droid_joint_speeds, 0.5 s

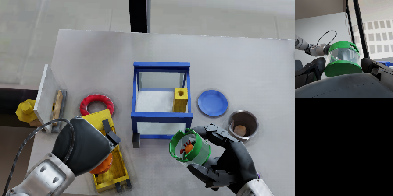R joints -8 -60 57 -18 73 -26 -15, 239 -72 166, 11 89 45, 99 -4 -16, 57, tips -19 51 130, -21 118 124, -50 42 51. L joints -29 78 -60 -48 41 30 -5, 237 108 129, 31 4 -95, 57 -80 15, 25, tips -6 59 121, -2 94 123, 41 35 57. Camera 6 4 773, 49 1 -87, 1 -100 -1

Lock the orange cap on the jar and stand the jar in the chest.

[0.00, 0.00, 0.00, 0.00, 0.00, 0.00, 0.00, 0.62, 0.000, 0.000, 0.000, 0.000, 0.000, 0.000, 0.000, 0.000, 0.000, -0.21, -0.51, 0.16, -0.12, 0.08, 0.37, -0.62, 1.00, 0.000, 0.000, 0.000, 0.000, 0.000, 0.000, 0.000, 0.000, 0.000]
